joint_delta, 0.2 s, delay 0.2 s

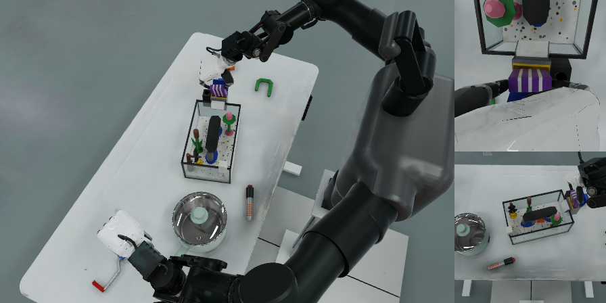R joints 95 -20 -10 73 -62 30 -38, 488 -140 168, -13 -5 -99, 95 28 -14, 49, tips -29 91 192, -31 171 206, -32 117 142, -51 122 141, -69 129 139. L joints -90 66 37 -73 62 15 -21, 473 389 201, 26 -34 -90, 92 -19 34, 46, tips 11 91 200, 12 166 210, 20 115 147, 38 118 146, 56 125 146. Camera 148 525 1002, 21 -46 -86, -91 -41 0

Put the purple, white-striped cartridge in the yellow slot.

R518513471487518485514451i500500500 L500500500500500500500502t500500500i500500500
